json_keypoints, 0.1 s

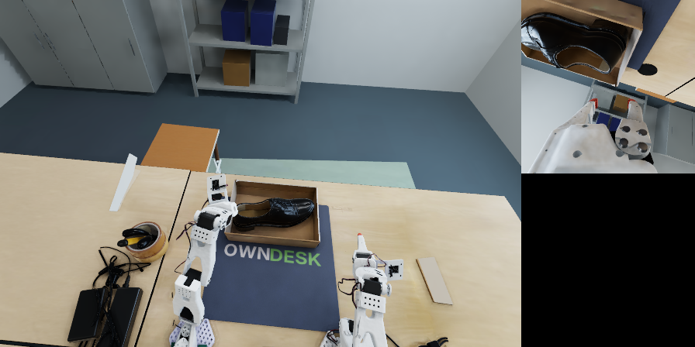R 196 -228 119, 67 -18 -72, -73 -6 -68, 64. L 277 131 173, 66 -15 -74, -10 95 -29, 37. Camera -76 33 766, 63 2 -78, 7 -100 3
{"right": {"points": [115.2, -205.6, 204.9, 226.8, -225.1, 147.3, 165.3, -230.1, 90.7]}, "left": {"points": [198.0, 149.2, 261.1, 274.4, 158.3, 164.8, 280.3, 104.4, 181.0]}}

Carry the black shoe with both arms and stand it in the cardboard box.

{"done": true}
